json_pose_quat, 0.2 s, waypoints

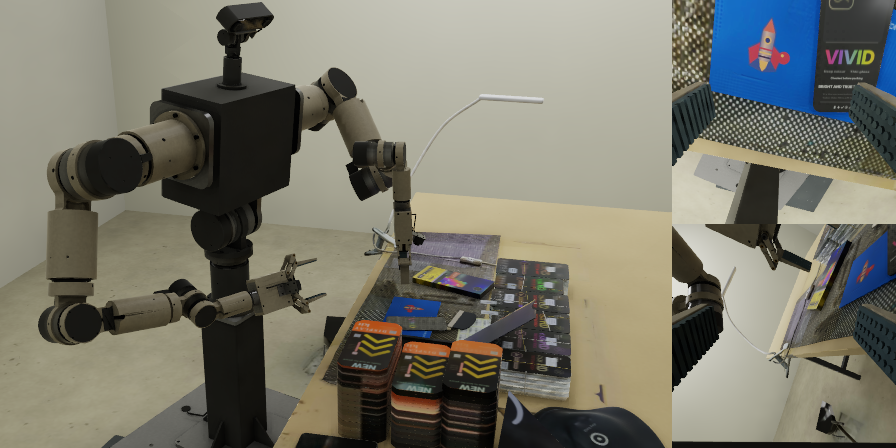R 315 -32 130, 32 95 0, 40 -14 -91, 76. L 450 142 97, 5 3 -100, 50 -87 0, 76. Base. Camera 1224 -1429 871, -49 80 -34, 85 53 0
{"right": {"position": [0.315, -0.032, 0.130], "rotation": [0.655, -0.708, -0.037, -0.263], "gripper": 0.076}, "left": {"position": [0.450, 0.142, 0.097], "rotation": [0.008, -0.966, -0.259, -0.026], "gripper": 0.076}, "base": [0.000, 0.000, 0.000]}

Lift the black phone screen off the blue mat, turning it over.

{"left": {"rotation": [0.008, -0.966, -0.258, -0.026]}, "base": [0.010, -0.001, -0.005]}
